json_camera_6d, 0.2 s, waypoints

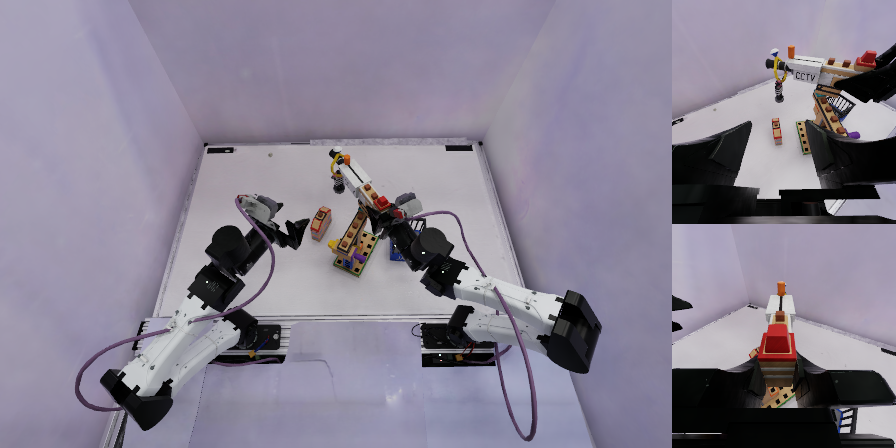R 100 -47 797, -50 -80 33, 87 -44 23, 31. L -109 -28 768, 56 -72 41, 83 47 -30, 81. Camera 953, -2 -51 -86
{"right": {"position": [0.100, -0.047, 0.797], "rotation": [0.040, -0.403, -0.914, 0.866, -0.443, 0.233], "gripper": 0.031}, "left": {"position": [-0.109, -0.028, 0.768], "rotation": [-0.019, -0.511, -0.860, 0.830, 0.471, -0.299], "gripper": 0.081}}

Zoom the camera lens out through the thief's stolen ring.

{"right": {"position": [0.108, -0.035, 0.823], "rotation": [-0.095, -0.449, -0.889, 0.928, -0.362, 0.084], "gripper": 0.000}, "left": {"position": [-0.109, -0.028, 0.768], "rotation": [-0.018, -0.521, -0.854, 0.830, 0.468, -0.303], "gripper": 0.082}}
